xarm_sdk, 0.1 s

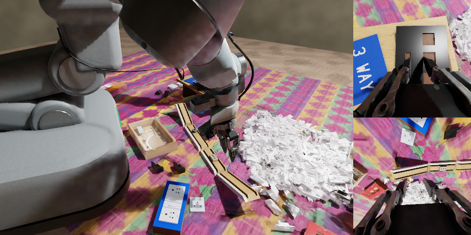R 343 -294 173, 21 0 -98, 0 100 0, 45. L 609 294 134, 50 6 -86, 11 -99 0, 32. Camera -5 -793 663, 28 81 -51, 95 -32 0
right.set_servo_cartesian([343.4, -294.1, 172.8, -179.8, 11.8, 179.8])
right.set_gripper_position(379)
left.set_servo_cartesian([609.3, 294.0, 133.6, -180.0, -30.2, 6.5])
left.set_gripper_position(266)

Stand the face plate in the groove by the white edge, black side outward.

right.set_servo_cartesian([343.6, -294.1, 172.7, -179.7, 12.0, 179.8])
right.set_gripper_position(382)
left.set_servo_cartesian([606.1, 293.1, 136.4, -179.9, -30.1, 6.5])
left.set_gripper_position(0)
